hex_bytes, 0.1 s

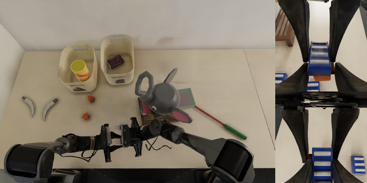R -60 815 139, -61 79 -6, -13 -3 99, 25. L -84 829 133, 83 53 13, 15 1 -99, 33. Camera 915, -1 91 42, 100 1 0

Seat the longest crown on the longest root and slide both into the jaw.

82180C7ED7F9806805D04800800800800800800B95
